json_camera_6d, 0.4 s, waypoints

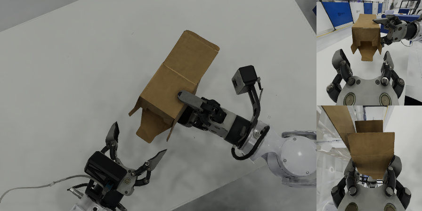R 45 -7 764, -88 -46 12, 0 26 97, 92. L -36 63 754, 55 -81 19, 83 54 -13, 98. Camera 908, 0 -25 -97
{"right": {"position": [0.045, -0.007, 0.764], "rotation": [0.471, -0.853, 0.225, 0.002, 0.257, 0.967], "gripper": 0.092}, "left": {"position": [-0.036, 0.063, 0.754], "rotation": [-0.006, -0.234, -0.972, 0.834, 0.536, -0.134], "gripper": 0.098}}

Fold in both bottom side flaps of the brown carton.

{"right": {"position": [0.045, -0.007, 0.764], "rotation": [0.472, -0.852, 0.226, 0.002, 0.257, 0.966], "gripper": 0.085}, "left": {"position": [-0.019, 0.037, 0.760], "rotation": [-0.010, -0.231, -0.973, 0.799, 0.583, -0.147], "gripper": 0.061}}
